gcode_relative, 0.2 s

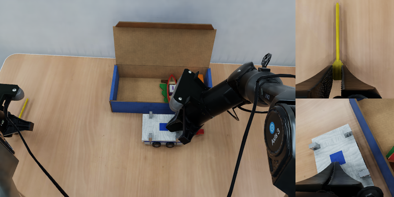R 297 -13 52, -4 62 -78, 93 -26 -26, 0. L 274 392 26, 29 0 -96, -1 -100 0, 15. Camera -30 23 655, 56 4 -83, 7 -100 0

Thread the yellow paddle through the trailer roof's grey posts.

T2 G91 G1 X-1.2 Y-49.4 Z3.9 A-0.1 B2.4 C-17.7 S0.0
